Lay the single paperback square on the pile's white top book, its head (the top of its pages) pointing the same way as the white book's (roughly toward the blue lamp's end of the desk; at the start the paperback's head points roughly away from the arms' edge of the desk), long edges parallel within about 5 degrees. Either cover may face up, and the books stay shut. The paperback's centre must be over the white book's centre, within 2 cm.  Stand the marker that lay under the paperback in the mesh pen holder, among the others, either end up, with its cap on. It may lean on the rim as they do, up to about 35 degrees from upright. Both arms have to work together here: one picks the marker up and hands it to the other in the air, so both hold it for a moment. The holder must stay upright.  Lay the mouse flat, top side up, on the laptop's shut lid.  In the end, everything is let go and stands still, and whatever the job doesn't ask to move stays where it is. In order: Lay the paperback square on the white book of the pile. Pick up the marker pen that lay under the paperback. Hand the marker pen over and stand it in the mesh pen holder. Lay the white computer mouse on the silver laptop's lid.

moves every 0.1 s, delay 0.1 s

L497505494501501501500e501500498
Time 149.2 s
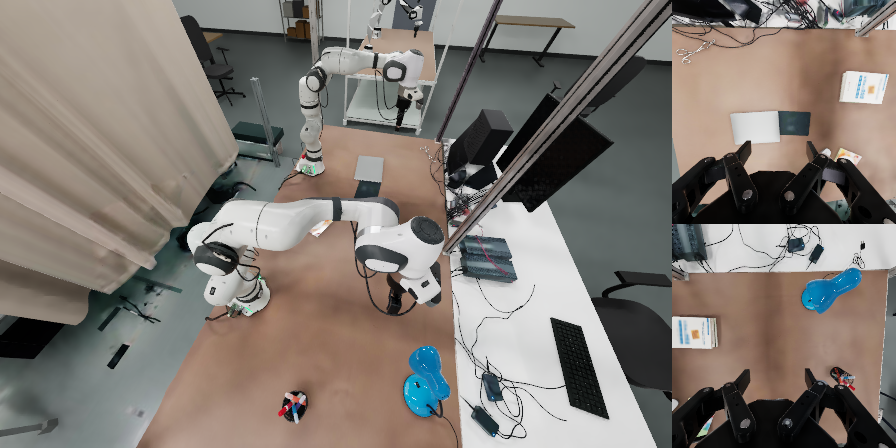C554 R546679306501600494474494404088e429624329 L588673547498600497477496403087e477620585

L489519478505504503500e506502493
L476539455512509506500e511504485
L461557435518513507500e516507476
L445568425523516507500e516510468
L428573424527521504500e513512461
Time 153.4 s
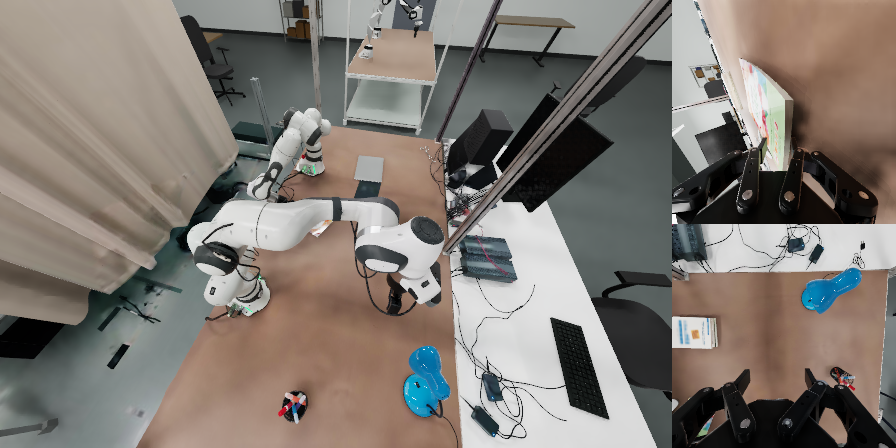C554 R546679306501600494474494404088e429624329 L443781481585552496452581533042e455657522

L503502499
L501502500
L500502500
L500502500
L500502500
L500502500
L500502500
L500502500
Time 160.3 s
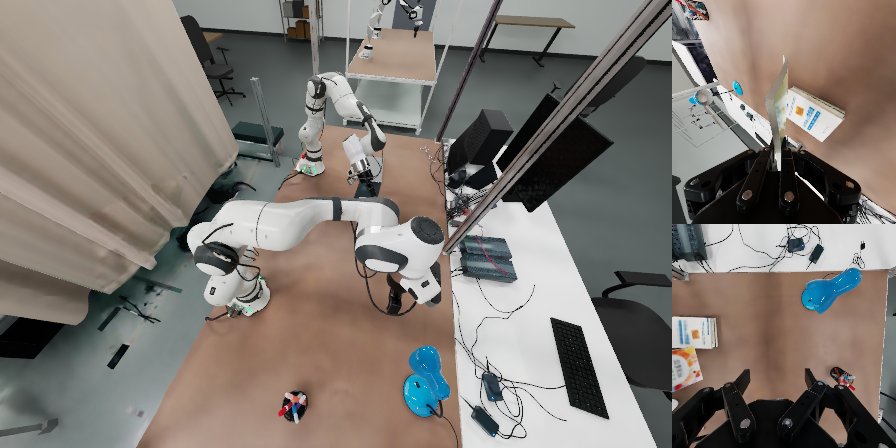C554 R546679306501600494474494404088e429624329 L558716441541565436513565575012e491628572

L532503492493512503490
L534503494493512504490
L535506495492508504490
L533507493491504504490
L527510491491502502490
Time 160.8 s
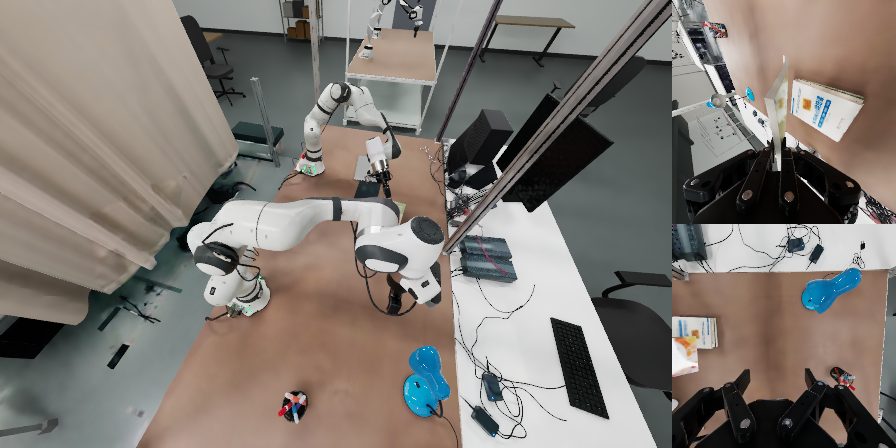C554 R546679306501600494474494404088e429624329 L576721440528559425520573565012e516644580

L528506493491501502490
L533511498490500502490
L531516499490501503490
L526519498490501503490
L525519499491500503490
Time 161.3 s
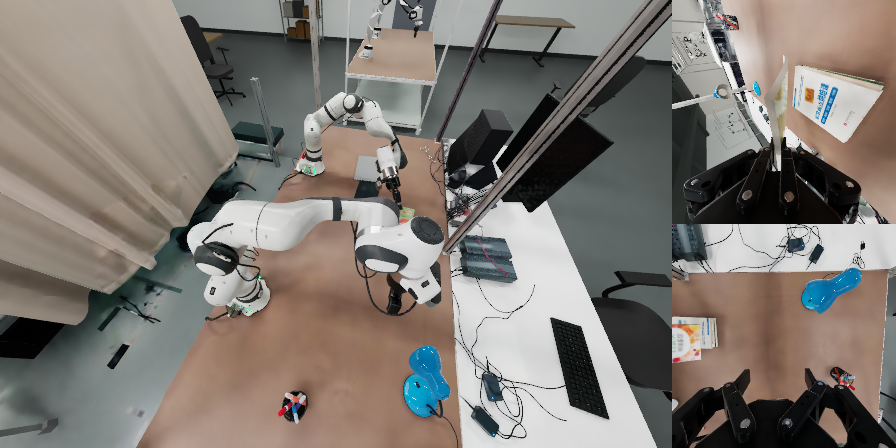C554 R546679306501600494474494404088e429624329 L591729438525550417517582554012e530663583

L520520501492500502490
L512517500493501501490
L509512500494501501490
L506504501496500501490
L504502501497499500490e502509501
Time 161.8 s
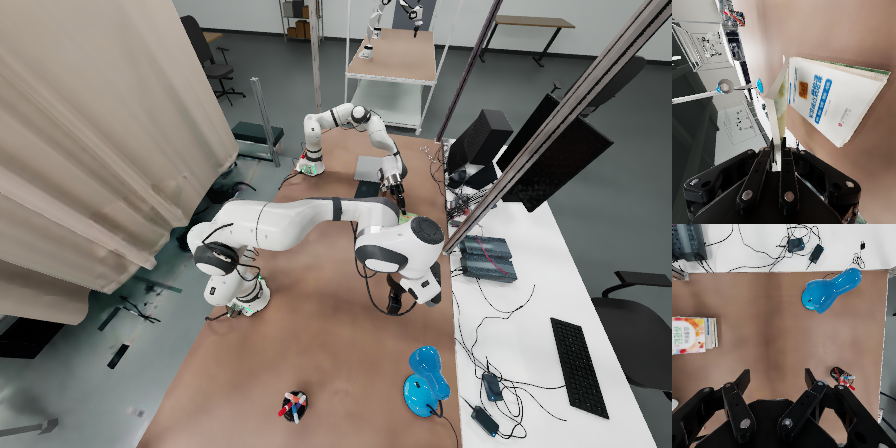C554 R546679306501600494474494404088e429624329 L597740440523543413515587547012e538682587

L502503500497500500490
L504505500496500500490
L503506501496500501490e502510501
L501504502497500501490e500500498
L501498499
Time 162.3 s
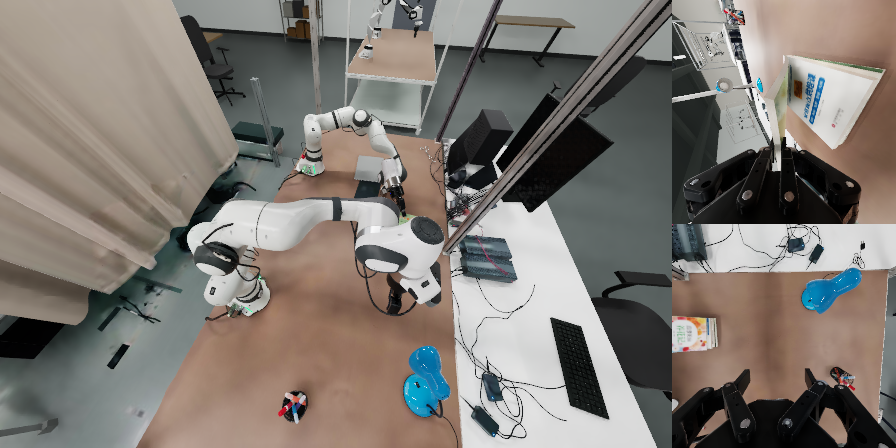C554 R546679306501600494474494404088e429624329 L599745440524542412514588546012e539688588

L501500499497500501490
L503504502497499500490
L503501502497500500490
L501498500e501506502
L501497500
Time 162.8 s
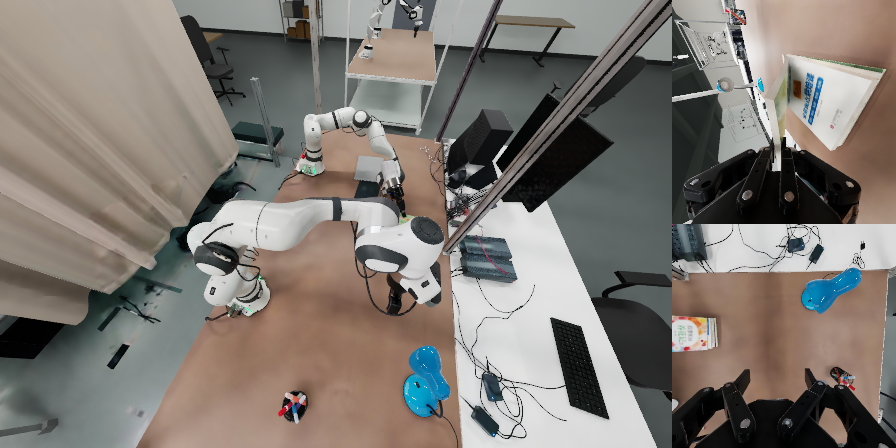C554 R546679306501600494474494404088e429624329 L599746440523541412514588545012e539689588

L500498501
L500497501
L500497501
L500497500
L500498500
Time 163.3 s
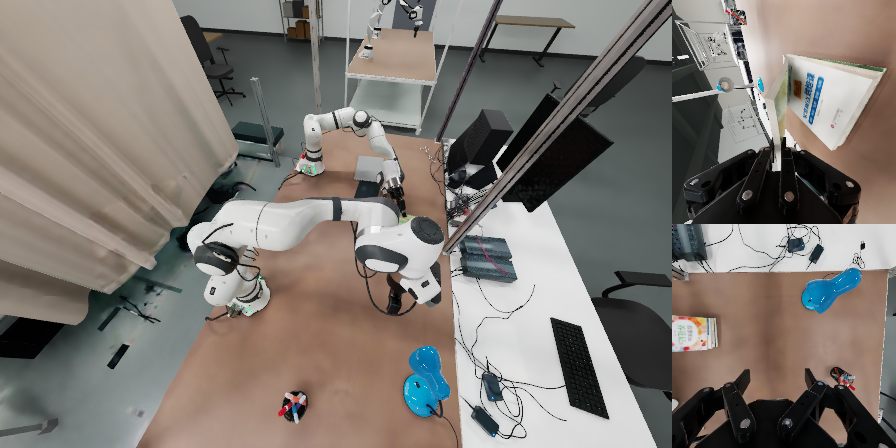C554 R546679306501600494474494404088e429624329 L599746440523540411514589544012e539690589

hold
hold
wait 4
L501505500497499501490e501510501
L501509501495500501490e502523504
L502512501495500501490
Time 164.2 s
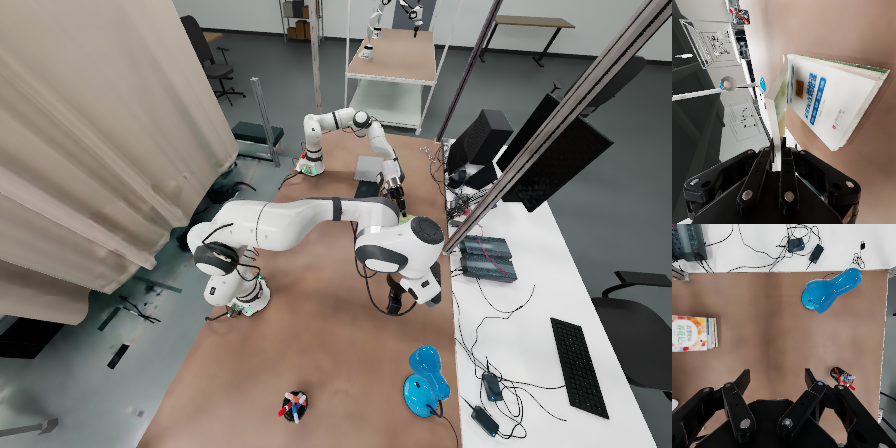C554 R546679306501600494474494404088e429624329 L599747440523537410513591540012e540692589

L501508500497500501490
L499503499498500501490
L501502499498500501490
L501508500497500501490
L501510502496501501490
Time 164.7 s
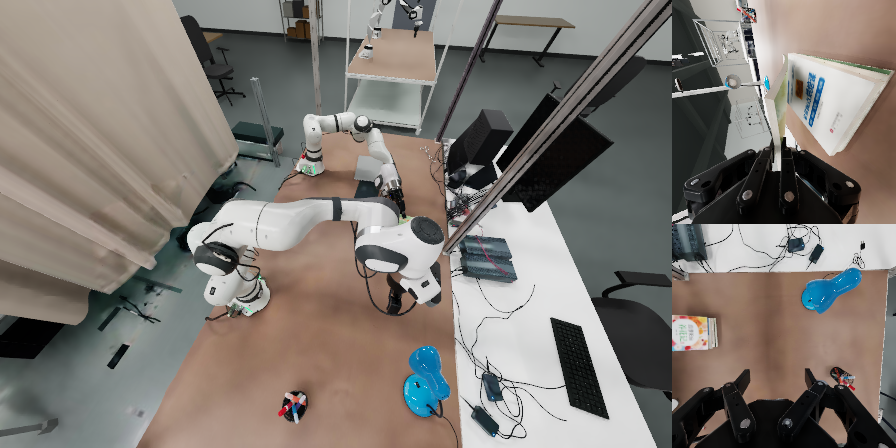C554 R546679306501600494474494404088e429624329 L600750441523532408511593535012e540702591

L500506500497501500490e498525507
Le499510503
L498500498
L498498498
hold
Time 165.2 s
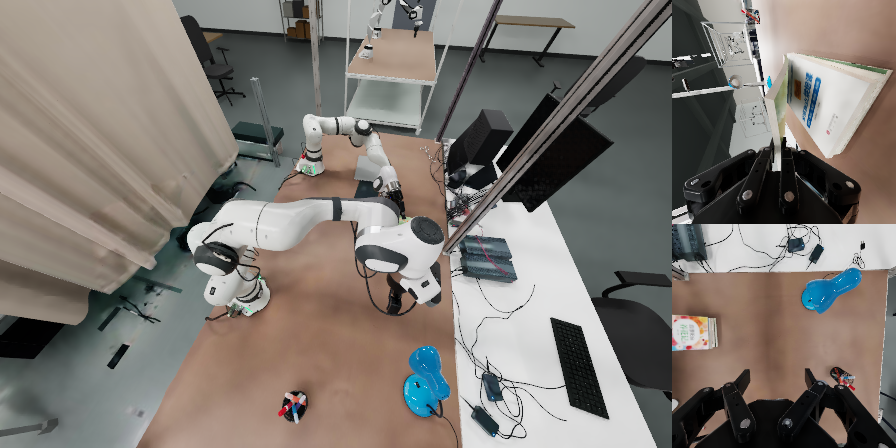C554 R546679306501600494474494404088e429624329 L600751441522529407511594532012e539710594

L499503500
hold
hold
hold
L501512503506500499530
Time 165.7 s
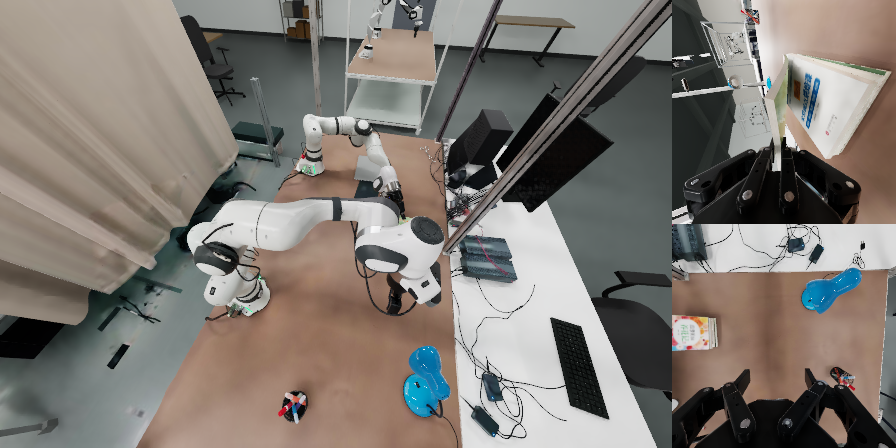C554 R546679306501600494474494404088e429624329 L600752441522530407511594533012e540706592

L502524507512499498530
L503531506516499498529
L503526502513499497521
L500529499512500498512
L500532501511499498500
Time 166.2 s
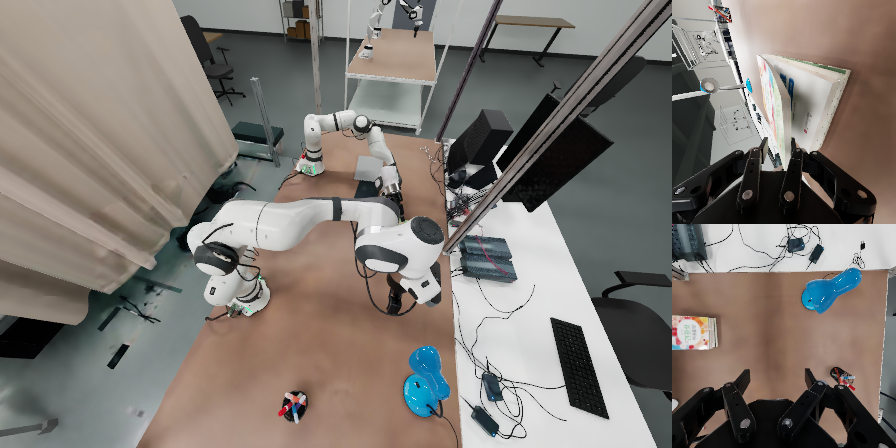C554 R546679306501600494474494404088e429624329 L600765443524548416514584552042e540694586

L502516506506499499500
L503503510
L504501523
L503503531
L502488529
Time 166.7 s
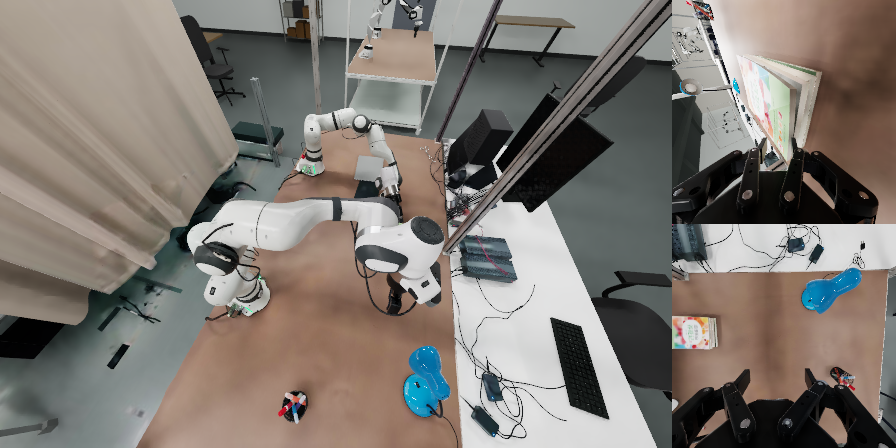C554 R546679306501600494474494404088e429624329 L602768450525552418514582556042e539688586

L501480526
L501463521
L500453519
L498471510
L498496505
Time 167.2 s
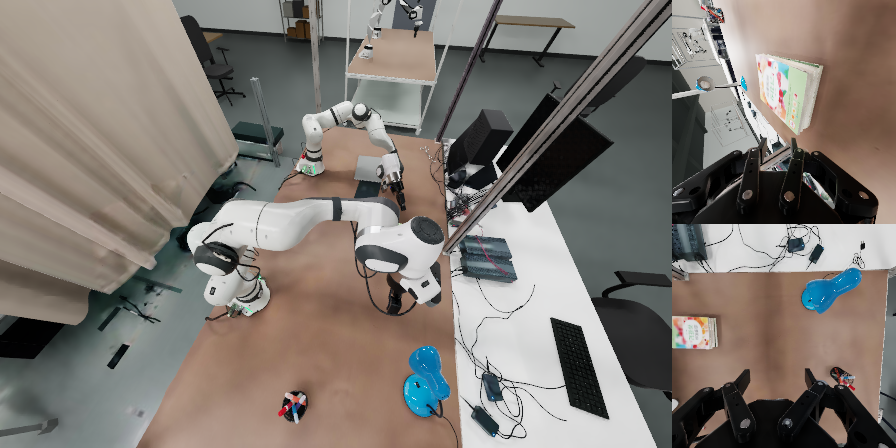C554 R546679306501600494474494404088e429624329 L603749460525552418515581556042e538682599

L499511499
L500507499
L503502502
L502502502
L500504501
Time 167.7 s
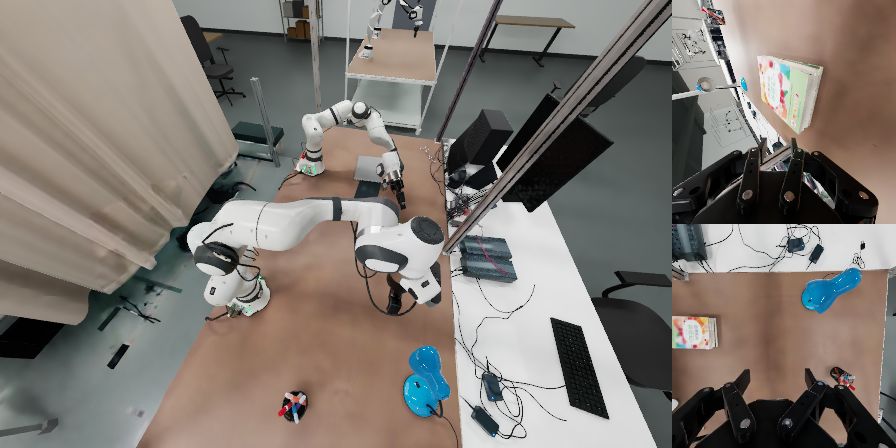C554 R546679306501600494474494404088e429624329 L602751459525552418514581556042e537681601

L500503500
hold
hold
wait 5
L495501497501501501500e500498498
L479506486503502504500e499492490
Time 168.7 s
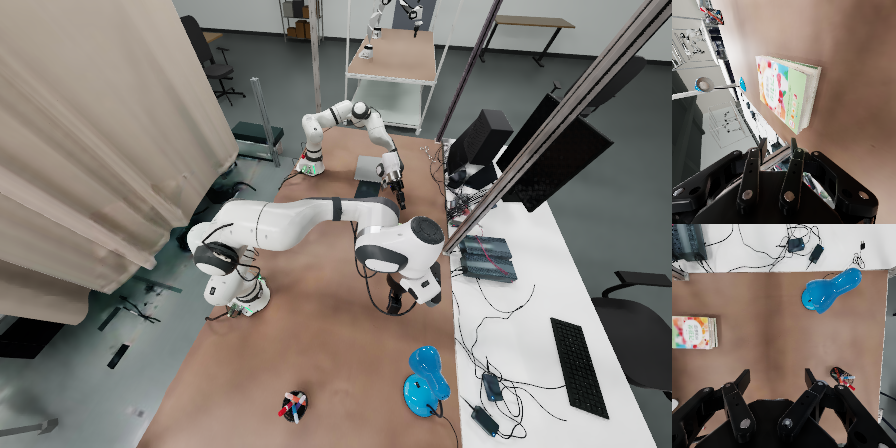C554 R546679306501600494474494404088e429624329 L602752459525553419514581557042e537679598

L454513472506503509500e497484477
L431517462509503514500e494473464
L416521461512503516500e488465455
L402526466516502518500e482461451
L391530475519500518500e474458447
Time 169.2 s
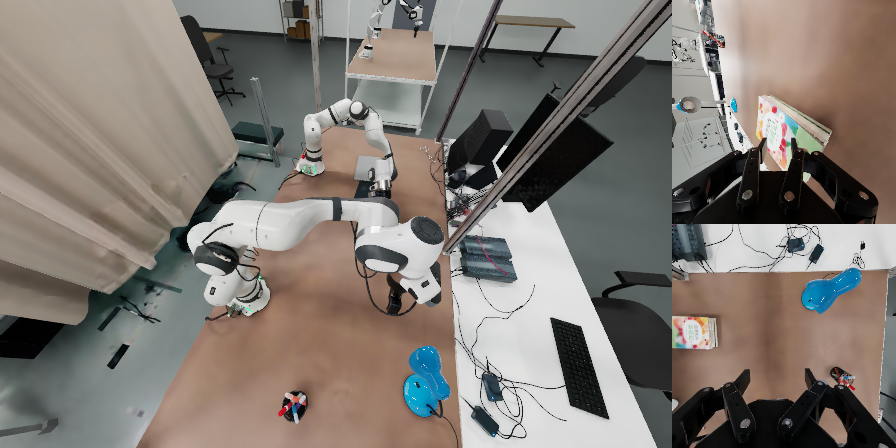C554 R546679306501600494474494404088e429624329 L565762441505570428498572570042e532668582

L386529486522498516500e464456446
L386527500523495514500e454453448
L390524515525491512500e446453454
L398519528525488508500e439454462
L408512538524486505500e434456472
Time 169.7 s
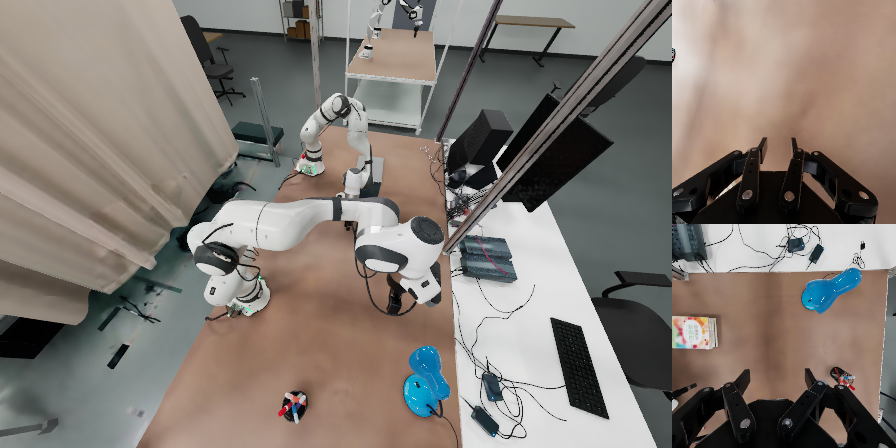C554 R546679306501600494474494404088e429624329 L501776443490593466471530591042e507646558

L419506544521484502500e432459483
L431502549518483500500e433464494
L441497550516483498500e438469504
L450493548513483497500e444473512
L459491545511484497500e452478517
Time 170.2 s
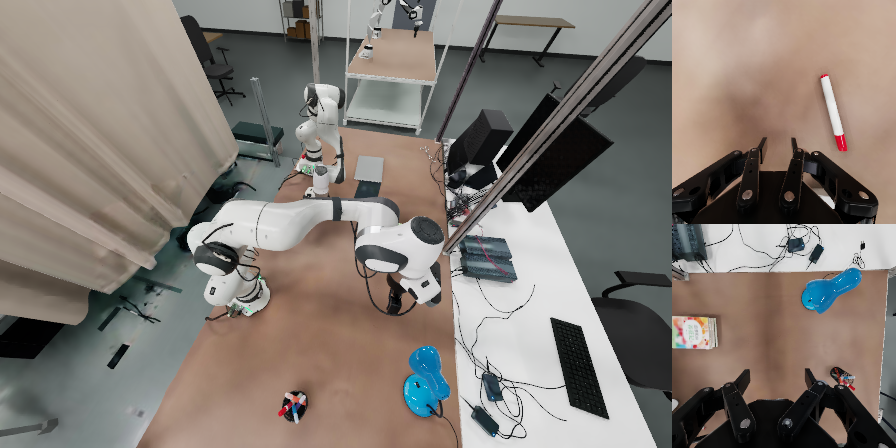C554 R546679306501600494474494404088e429624329 L469775464496599491446506584042e480631554

L468492540508485497500e461482519
L475493534506488498500e470487519
L483494525504491498500e479491515
L491497516503495499500e488495510
L499499508e496498504
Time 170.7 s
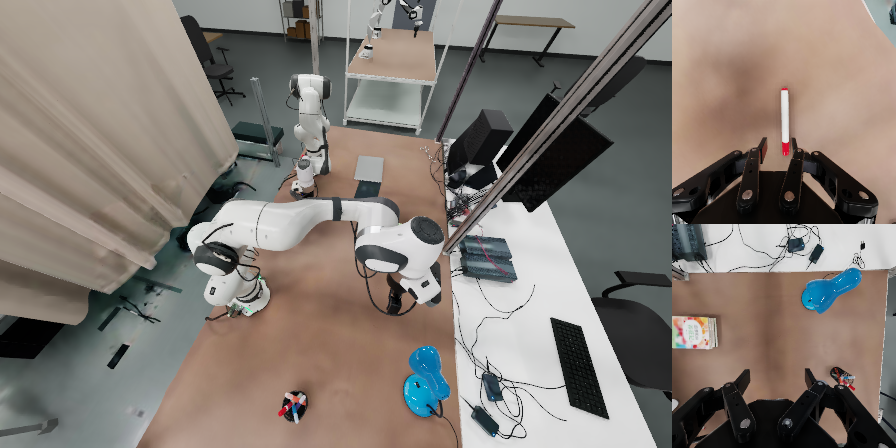C554 R546679306501600494474494404088e429624329 L456772478501600499432501573042e465624561

L502501504
L502501503
L500501503
L500501503
L500501502
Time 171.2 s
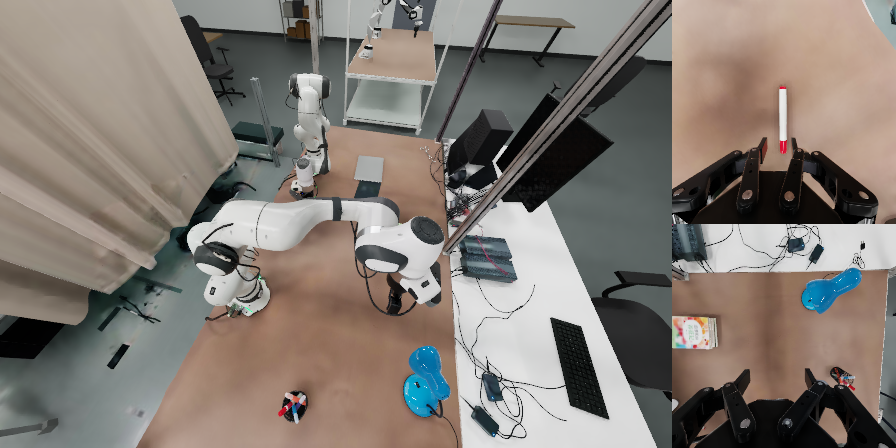C554 R546679306501600494474494404088e429624329 L457772479501600500431500573042e465624561

hold
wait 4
L496508498500500500494
L493516496500500500494
L492522495500500500495
L495520495
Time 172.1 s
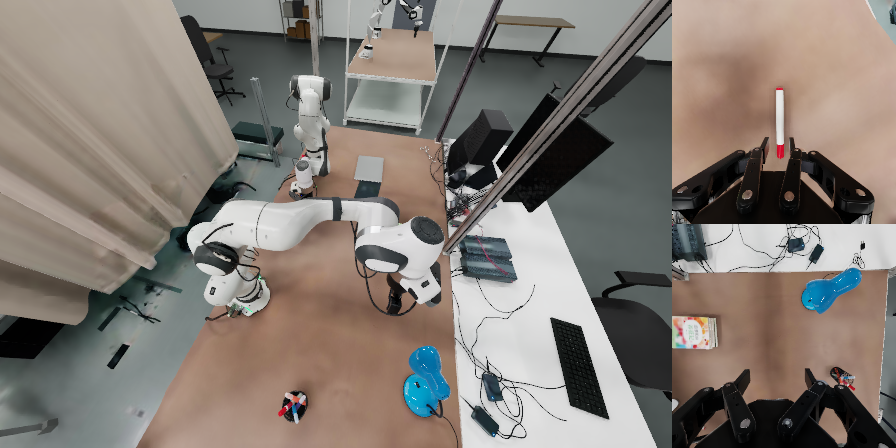C554 R546679306501600494474494404088e429624329 L454777478500600501431499573036e466625558

L499511497
L499509497
L500509498
L499511498
L500508498
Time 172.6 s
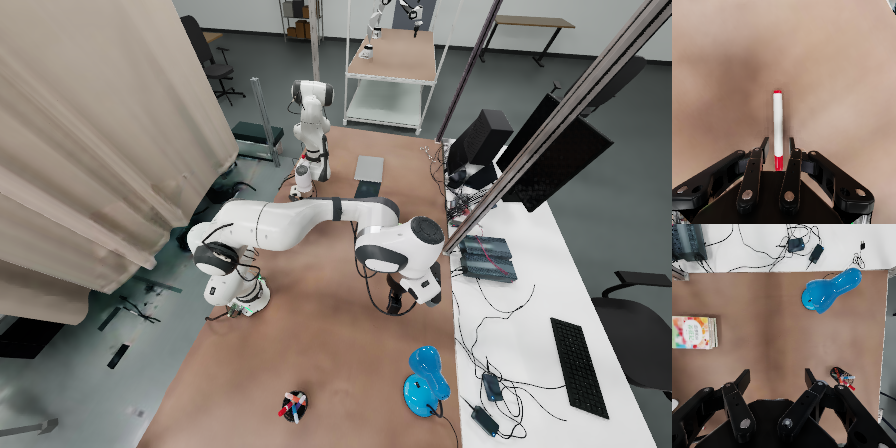C554 R546679306501600494474494404088e429624329 L453783478500600501431499573036e469629552

L500505498
L500506498
L500508498
L500509498
L501506498
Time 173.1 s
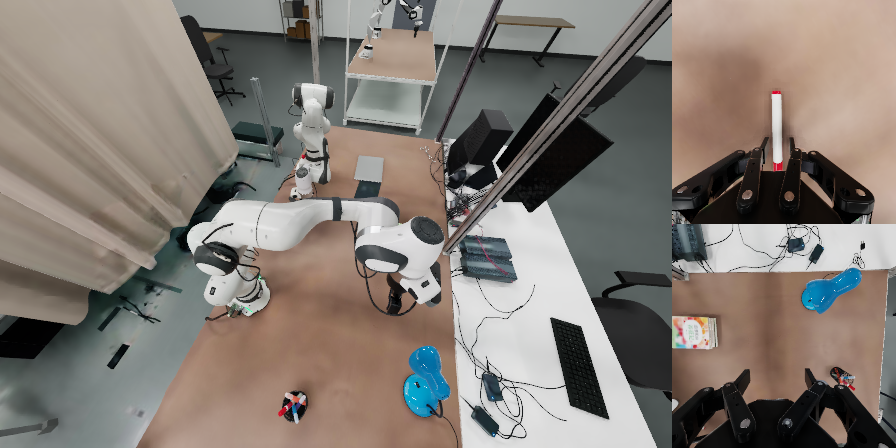C554 R546679306501600494474494404088e429624329 L453786477500600501431499573036e469630549

L500502499
hold
hold
hold
L500501499499499500464
L500501499499500500464
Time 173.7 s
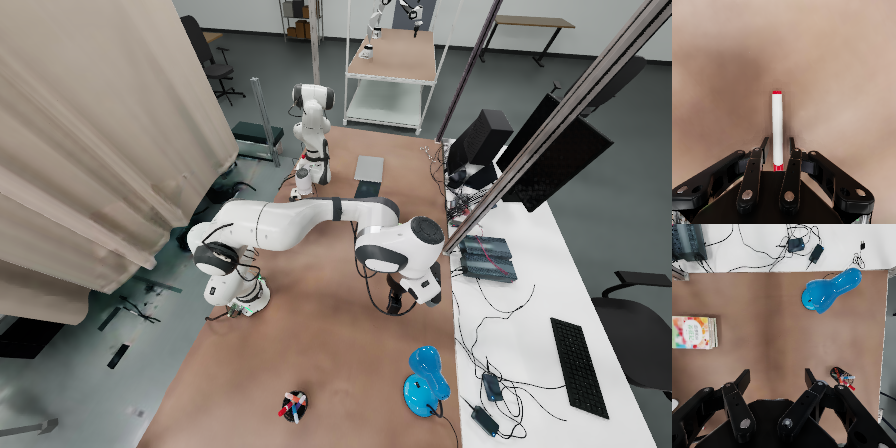C554 R546679306501600494474494404088e429624329 L453787477500600500431500572034e470631548

L500501500500500500466
L500500502501500500476
L500501503501500500485
L500501502501500500485
L500501502500500500485
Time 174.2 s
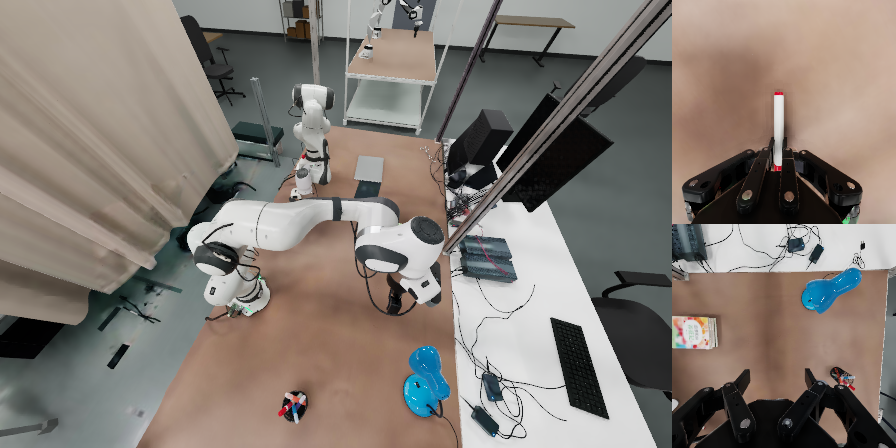C554 R546679306501600494474494404088e427624330 L454786477500600500431500572015e469630549

L500501502
L500501502
L500501502
L500501502
L500501502
L500501502
L500501502
L500501502
R497504514502494498460 L505489499
R495509528503488496460 L510477495
R491511537504485495460 L516468490497498502490
R490511534503486495466 L517469488495497503490
R492510532504486495477 L518477488493495504490
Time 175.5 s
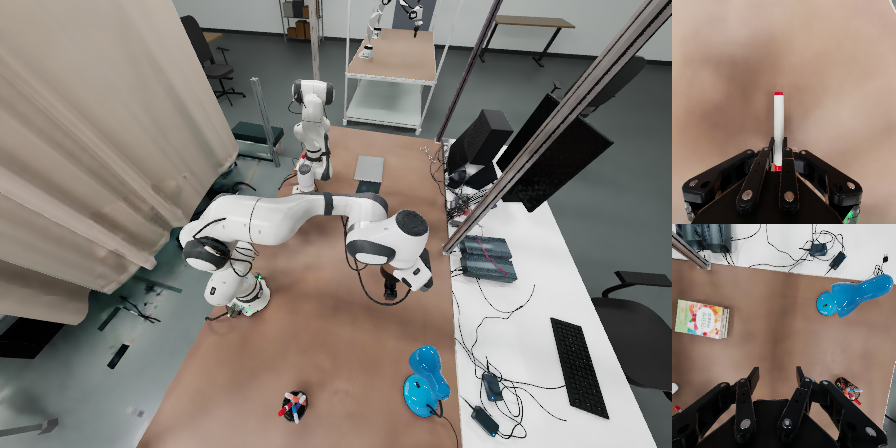C554 R543682318507600499494500400053e420621332 L459777473498600497429501570015e469627555

R493511533504486495487 L519478486491494504490
R492510534504486495500 L520478485491494505490
R491509533504486495500 L521479486491495505490
R491509534504486495500 L522481484491495505490
R492509534504486495500 L522482483491494504490
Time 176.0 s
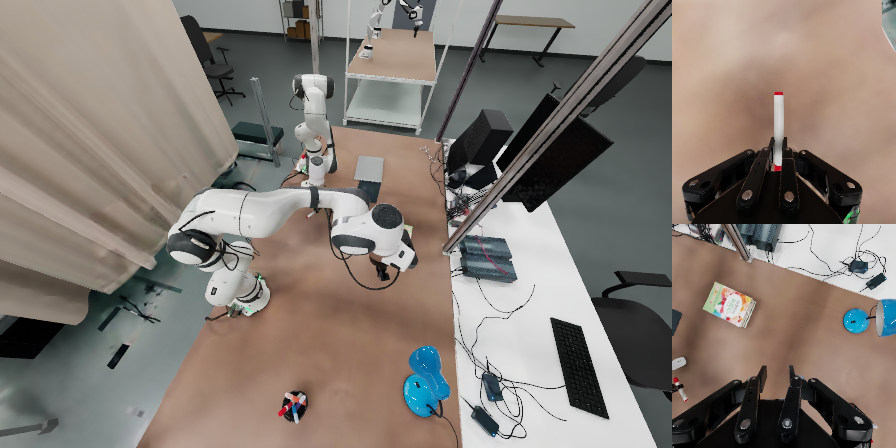C554 R539687336514599509520506402040e410619335 L470767466491598481421505562015e470624562

R492509534504486495500 L522483483491494504490
R492509533504485495500 L523483482491494504490
R491509534504485495500 L523484482491495505490
R491509534504486495500 L523484482491495505490
R491509534504486495500 L524485481491494504490
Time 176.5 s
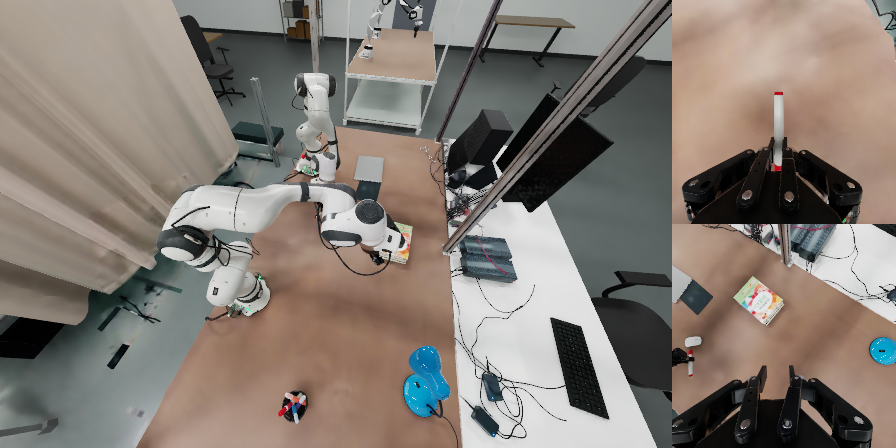C554 R535691354518596520547510412040e403618337 L482759457487593465415507552015e473624564

R492508533504486495500 L524486481491494504490
R492509534505486495500 L524486481491494504490
R492509534505486495500 L525486480491494505490
R492509533504486495500 L525486480491494504490
R492509533504486495500 L524486480490495504490
